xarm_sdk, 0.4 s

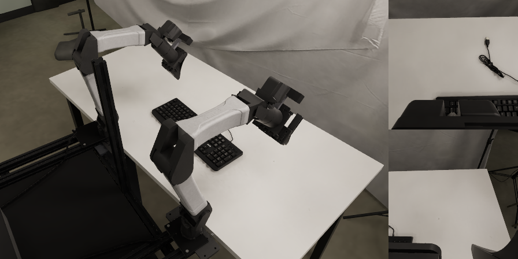R 337 -285 236, 73 0 -68, 0 -100 0, 74. L 338 256 166, 58 -7 -81, -1 -100 7, 0. Camera -349 -748 986, 45 58 -68, 79 -61 0
right.set_servo_cartesian([336.7, -284.9, 236.0, 179.8, -47.1, 0.4])
right.set_gripper_position(848)
left.set_servo_cartesian([338.1, 256.4, 166.1, 174.7, -35.2, 2.5])
left.set_gripper_position(0)

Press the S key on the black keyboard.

left.set_servo_cartesian([306.4, 238.7, 108.8, 174.6, -18.7, 2.2])
